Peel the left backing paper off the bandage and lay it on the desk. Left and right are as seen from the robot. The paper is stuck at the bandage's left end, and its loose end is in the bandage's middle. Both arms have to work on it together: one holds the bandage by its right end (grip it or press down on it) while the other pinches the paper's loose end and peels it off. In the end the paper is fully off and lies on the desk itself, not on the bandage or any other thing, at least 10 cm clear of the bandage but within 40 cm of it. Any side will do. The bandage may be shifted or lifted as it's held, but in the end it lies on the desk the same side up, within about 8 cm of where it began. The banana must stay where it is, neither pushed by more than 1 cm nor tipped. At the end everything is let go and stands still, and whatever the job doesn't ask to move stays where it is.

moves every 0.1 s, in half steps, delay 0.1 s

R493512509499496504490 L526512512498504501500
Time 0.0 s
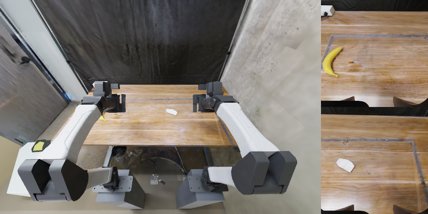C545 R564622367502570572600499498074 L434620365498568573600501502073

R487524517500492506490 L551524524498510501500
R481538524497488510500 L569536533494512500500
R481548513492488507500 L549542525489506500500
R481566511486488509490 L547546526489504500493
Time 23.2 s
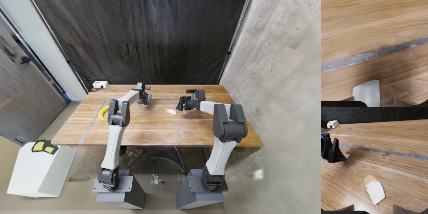C545 R540651402444551565583533545074 L462667430513579560597504474075

R510506480 L490420467
R510506480 L489442464500500500500
R510504486 L488456460
R508498493 L488454466
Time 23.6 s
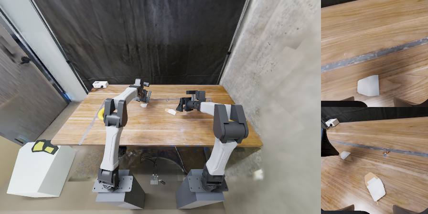C545 R541652400445552565583533545074 L462658426513578561597504474075

R505498496 L489450470500500500500
L488448472
L489448474
L487448475
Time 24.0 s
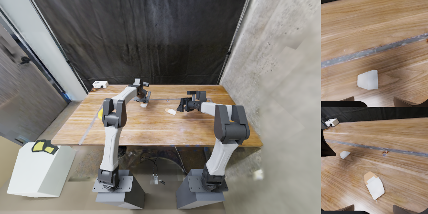C545 R541652399445552565583532545074 L461656423514579559596503474075

L486450473
L487456475
L488462479
L487468481
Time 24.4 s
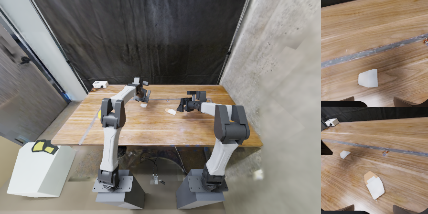C545 R541652399445552565583532545074 L461653422514579560596503474075

L487472481
L488470483
L488470483
L490468491
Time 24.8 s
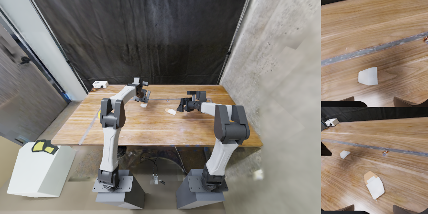C545 R542652399445552565583532545074 L461653421514579559597503474075

L494474494
L497490497
L499506496
L499514496
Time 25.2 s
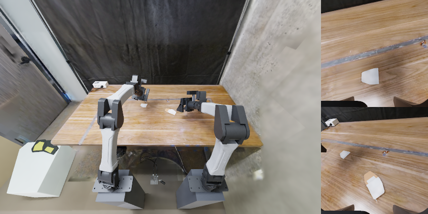C545 R542652399445552565583532545074 L460648420514577562597503475075

L499510498
L501506502
L501506502
L501506502
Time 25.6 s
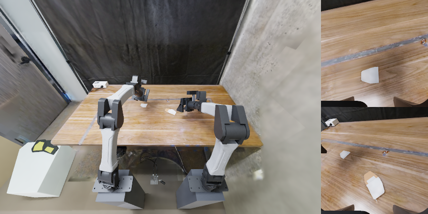C545 R542652399445552565583532545074 L460649420514578561597503475075

L501506502
L501506502
L501504502
L501504502
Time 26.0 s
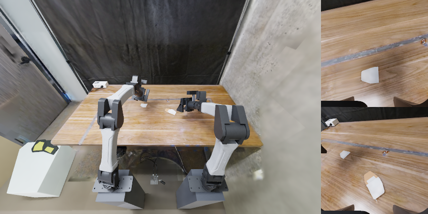C545 R542652399445552565583532545074 L460649420514578561597503474075

L501504502
L501504502
L501504502
L501504502
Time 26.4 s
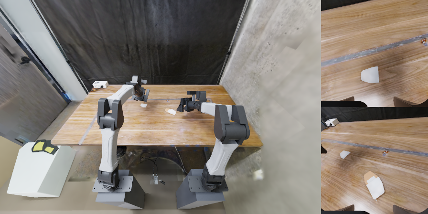C545 R542652399445552565583532545074 L460649420514578561597503474075

L501504502
L501504502
L501504502
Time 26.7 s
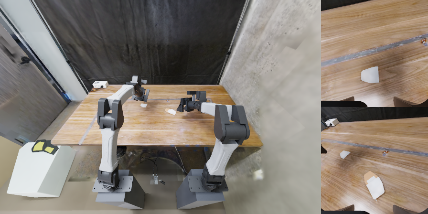C545 R542652399445552565583532545074 L460649420514578561597503474075

L501504502
hold
L501504502
done
